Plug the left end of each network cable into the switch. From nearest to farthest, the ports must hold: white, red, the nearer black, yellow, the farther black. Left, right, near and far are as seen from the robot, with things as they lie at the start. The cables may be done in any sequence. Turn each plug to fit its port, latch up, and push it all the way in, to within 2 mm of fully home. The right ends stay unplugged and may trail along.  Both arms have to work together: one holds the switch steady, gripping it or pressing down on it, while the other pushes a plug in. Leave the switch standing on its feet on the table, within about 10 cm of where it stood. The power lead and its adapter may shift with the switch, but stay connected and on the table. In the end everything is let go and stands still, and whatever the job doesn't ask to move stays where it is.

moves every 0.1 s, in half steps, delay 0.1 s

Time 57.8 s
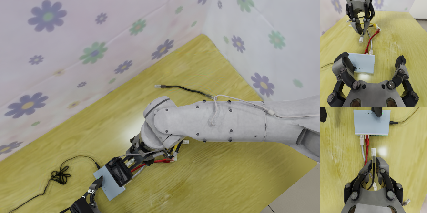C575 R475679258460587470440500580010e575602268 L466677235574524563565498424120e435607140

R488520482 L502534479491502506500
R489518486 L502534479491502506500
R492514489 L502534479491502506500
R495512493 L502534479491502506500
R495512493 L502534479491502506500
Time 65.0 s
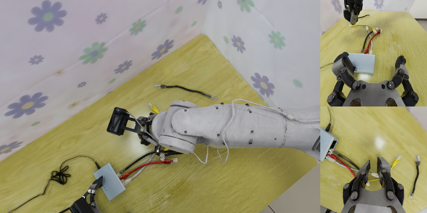C575 R481676283456588517535500594019e585607266 L466677235574524563565498424120e435607140

R517498535498534500500 L502534479491502506500
R519500537500534498500 L502534479491502506500
R520500539500534498500 L502534479491502506500
R518504539500522500500 L502534479491502506500
R517510535500510500500e507512493 L502534479491502506500
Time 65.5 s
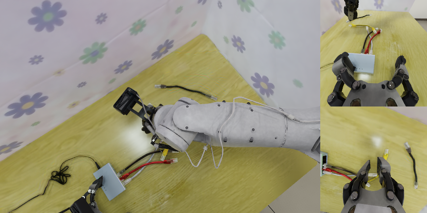C575 R486675292463588528560500580019e586608265 L466677235574524563565498424120e435607140

R516512531500506500500e507510493 L502534479491502506500
R513510524 L502534479491502506500
R510506518498504500500 L502534479491502506500
R512506518 L502534479491502506500
R509506517 L502534479491502506500
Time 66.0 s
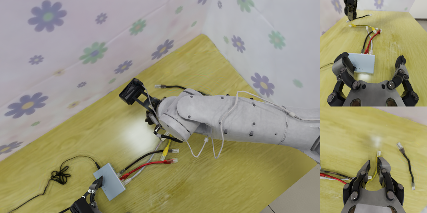C575 R488678298464589529563500578019e586609265 L466677235574524563565498424120e435607140

R509506515 L502534479491502506500
R507506515 L502534479491502506500
R509506515 L502534479491502506500
R509504513 L502534479491502506500
R505502507 L502534479491502506500
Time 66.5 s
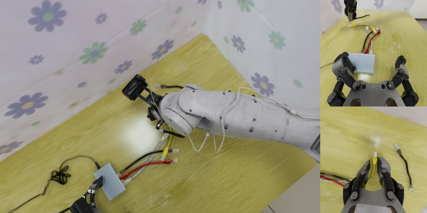C575 R490679301464589529563500578019e587609265 L466677235574524563565498424120e435607140

R503500504 L502534479491502506500
L502534479491502506500
L502534479491502506500
L502534479491502506500
L502534479491502506500
L502534479491502506500
L502534479491502506500
R505506495500504500500 L502534479491502506500
R510512490500508500500 L502534479491502506500
R511518484500508500500 L502534479491502506500
R509520486502508500500 L502534479491502506500
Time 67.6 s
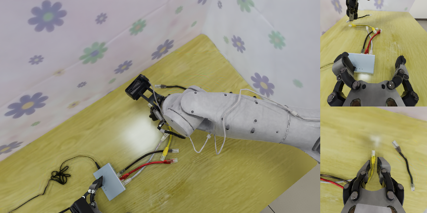C575 R492681300465589531567500574019e588610264 L466677235574524563565498424120e435607140

R508516490 L502534479491502506500
R500516492 L502534479491502506500
R499514496 L502534479491502506500
R499516496 L502534479491502506500
R499516496 L502534479491502506500
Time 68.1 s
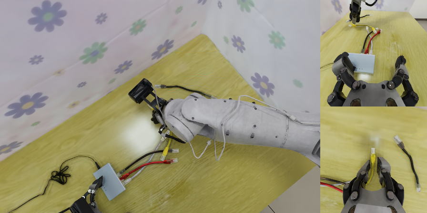C575 R493685299466588532568500573019e589612263 L466677235574524563565498424120e435607140

R499516496 L502534479491502506500
R499516496 L502534479491502506500
R499512496 L502534479491502506500
R499506496500500500482 L502534479491502506500
R498502498500500500482 L502534479491502506500
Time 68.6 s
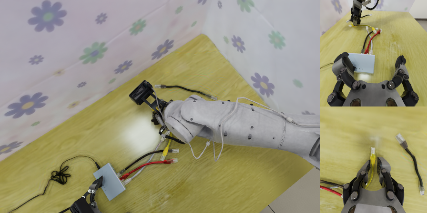C575 R493688299466588532568500573010e588613262 L466677235574524563565498424120e435607140

R498502498500500500491 L502534479491502506500
R498500498500500500491 L502534479491502506500
R500500498500500500491 L502534479491502506500
L502534479491502506500
L502534479491502506500
L502534479491502506500
L502534479491502506500
L502534479491502506500
L502534479491502506500
L502534479491502506500
L502534479491502506500
R500492500 L502534479491502506500
R500484500 L502534479491502506500
R492460489 L502534479491502506500
R486440478 L502534479491502506500
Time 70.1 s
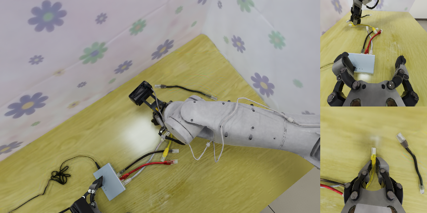C575 R493685297467589532569500572010e588612263 L466677235574524563565498424120e435607140

R473434465500494502491 L502534479491502506500
R471440457500490502491 L502534479491502506500
R476460462500478502491 L502534479491502506500
R483478473502468502491 L502534479491502506500
R491492483502466500491 L502534479491502506500
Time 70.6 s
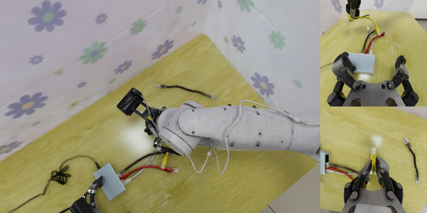C575 R487673288461588526557500582010e588609265 L466677235574524563565498424120e435607140

R491496483500464500491e508498500 L502534479491502506500
R491498487500464502491e508500500 L502534479491502506500
R494500491500466502491 L502534479491502506500
R496500491500466500491 L502534479491502506500
R494500489500464500491 L502534479491502506500
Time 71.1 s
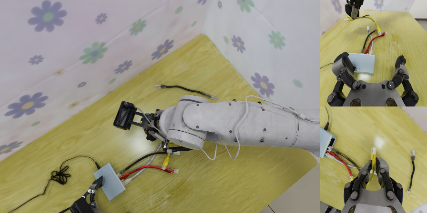C575 R484673282454588511525501597010e590607266 L466677235574524563565498424120e435607140

R492500489500464502491 L502534479491502506500
R492500491500466502491 L502534479491502506500
R494500491500466500491 L502534479491502506500
R492498489500464500491 L502534479491502506500
R489498488500464502491 L502534479491502506500
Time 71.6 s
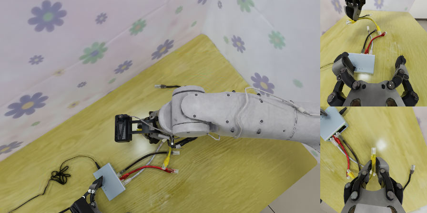C575 R483673278452588494489501599010e588605267 L466677235574524563565498424120e435607140

R489498488500466502491 L502534479491502506500
R492498489502464502491 L502534479491502506500
R490498490502464502491 L502534479491502506500
R490500490500466500491e471500497 L502534479491502506500
R489498488500464500491e467500498 L502534479491502506500
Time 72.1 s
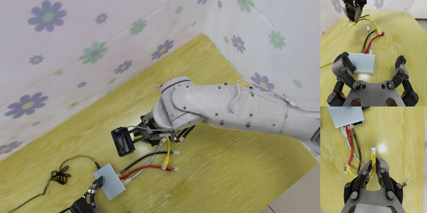C575 R481673273456587478456500590010e582603268 L466677235574524563565498424120e435607140

R484502483500468502491 L502534479491502506500
R481506477500472502491 L502534479491502506500
R476522462500482500491 L502534479491502506500
R472528459500492500491 L502534479491502506500
R478528459e476500494 L502534479491502506500
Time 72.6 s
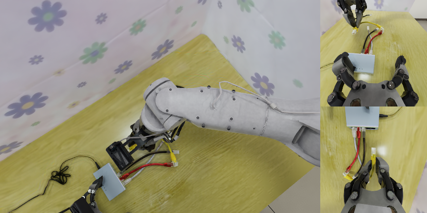C575 R475676265461587469438500578010e575604267 L466677235574524563565498424120e435607140

R482524471e481496498 L502534479491502506500
R487520484 L502534479491502506500
R487516486 L502534479491502506500
R489516488 L502534479491502506500
R490514490 L502534479491502506500
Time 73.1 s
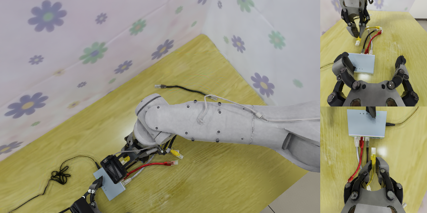C575 R471682259461587469437500578010e570605265 L466677235574524563565498424120e435607140

R493512493 L502534479491502506500
R493510493e491490504 L502534479491502506500
R493510495e489488506 L502534479491502506500
R494508499 L502534479491502506500
R494506499 L502534479491502506500
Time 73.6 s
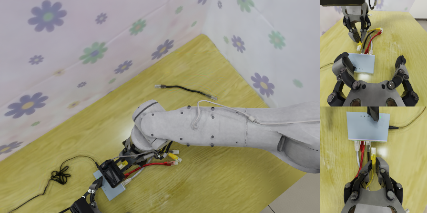C575 R470684257461587469437500578010e568605265 L466677235574524563565498424120e435607140

R496502501 L502534479491502506500
L502534479491502506500
L502534479491502506500
L502534479491502506500
L502534479491502506500
L502534479491502506500
L502534479491502506500
L502534479491502506500
R498500498509498502491 L502534479491502506500
R497502496515498505491 L502534479491502506500
R498502490517496505491 L502534479491502506500
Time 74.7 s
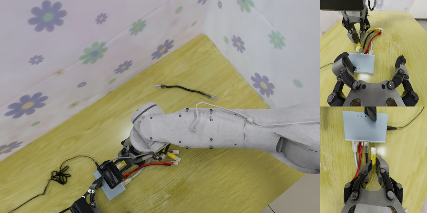C575 R468685257460588474437494578010e567605265 L466677235574524563565498424120e435607140

R500504492517496503491 L502534479491502506500
R498502488509498502491 L502534479491502506500
R495504487 L502534479491502506500
R496504491 L502534479491502506500
R494504491 L502534479491502506500
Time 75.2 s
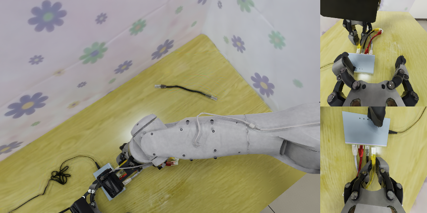C575 R467685255458589480436487576010e568606264 L466677235574524563565498424120e435607140

R495504497 L502534479491502506500
R497504496 L502534479491502506500
R497502494 L502534479491502506500
R497500493 L502534479491502506500
R494500491 L502534479491502506500
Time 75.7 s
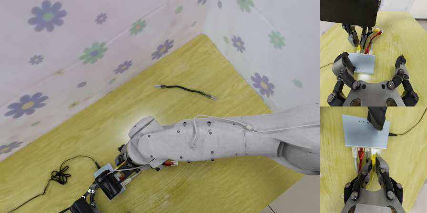C575 R466686255459589481437487576010e567606264 L466677235574524563565498424120e435607140

R492498489500502500491 L502534479491502506500
R491496487 L502534479491502506500
R491496485498502500491 L502534479491502506500
R491496487 L502534479491502506500
R489496488 L502534479491502506500
